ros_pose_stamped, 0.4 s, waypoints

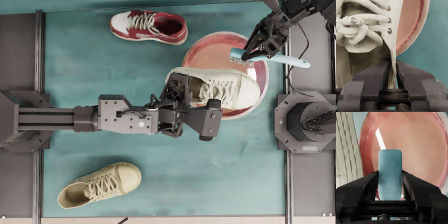R 191 -226 167, -42 59 -69, 68 -30 -67, 31. L 63 -63 191, 27 -40 -87, -93 14 -35, 3. Camera 4 -9 854, 3 0 -100, 0 -100 0
right_pose: {position: {x: 0.1907, y: -0.2264, z: 0.1670}, orientation: {x: -0.806, y: -0.444, z: 0.043, w: 0.390}}
right_gripper: {position: 0.0308}
left_pose: {position: {x: 0.0630, y: -0.0625, z: 0.1907}, orientation: {x: 0.607, y: -0.754, z: 0.251, w: 0.022}}
left_gripper: {position: 0.0032}

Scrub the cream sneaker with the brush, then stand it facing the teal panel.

right_pose: {position: {x: 0.1863, y: -0.2381, z: 0.1957}, orientation: {x: -0.775, y: -0.380, z: 0.054, w: 0.502}}
right_gripper: {position: 0.0000}
left_pose: {position: {x: 0.0732, y: -0.0701, z: 0.1854}, orientation: {x: 0.627, y: -0.742, z: 0.237, w: 0.033}}
left_gripper: {position: 0.0000}
